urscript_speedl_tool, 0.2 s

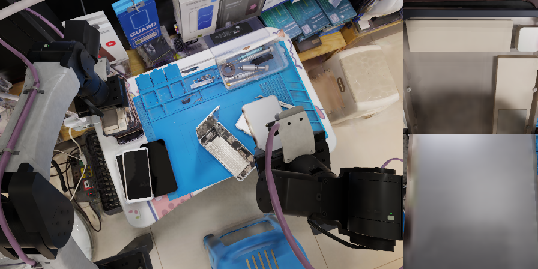R 146 533 63, -18 83 53, 94 -1 34, 76. L -225 672 177, 2 100 -6, 97 -1 24, 63. Camera 745, 0 99 16, 100 0 0

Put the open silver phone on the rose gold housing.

speedl(in_tool([0.000, 0.000, 0.000, 0.00, 0.00, 0.00]), a=5) # right
rq_move(82) # right
speedl(in_tool([-0.004, 0.001, -0.009, 0.01, 0.02, 0.02]), a=5) # left
rq_move(0) # left
